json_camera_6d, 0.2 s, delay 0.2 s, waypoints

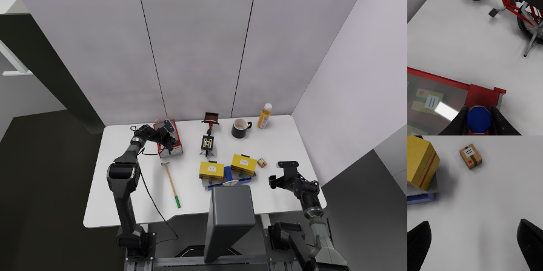R 343 195 942, -5 4 100, 100 -5 5, 82. L -161 32 1123, 48 20 85, 53 71 -47, 17. Camera 1072, 0 -55 -84
{"right": {"position": [0.343, 0.195, 0.942], "rotation": [-0.056, -0.998, 0.038, 0.997, -0.054, 0.049], "gripper": 0.082}, "left": {"position": [-0.161, 0.032, 1.123], "rotation": [0.702, -0.672, -0.234, 0.525, 0.712, -0.466], "gripper": 0.017}}

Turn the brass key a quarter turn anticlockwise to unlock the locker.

{"right": {"position": [0.342, 0.194, 0.943], "rotation": [-0.053, -0.998, 0.039, 0.997, -0.051, 0.051], "gripper": 0.082}, "left": {"position": [-0.161, 0.033, 1.127], "rotation": [0.422, -0.902, -0.087, 0.854, 0.428, -0.295], "gripper": 0.000}}
